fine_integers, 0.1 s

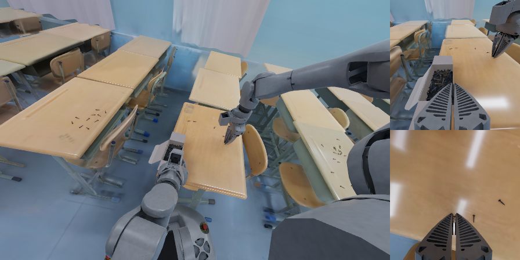R 467 -395 15, 0 0 -100, 99 -14 0, 5. L 379 -104 55, 73 -34 -60, -43 -90 0, 2. Base. Head -18 48. Camera 53 8 613, 63 -29 -72, -26 -95 17
46715,-39492,1542,23686,20580,8,501,37940,-10355,5539,25805,-5793,12965,217,0,0,0,-3111,8345

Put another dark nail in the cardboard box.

46623,-39368,1908,23699,20611,35,0,37952,-10342,5540,25807,-5788,12968,0,0,0,-3,-3109,8337
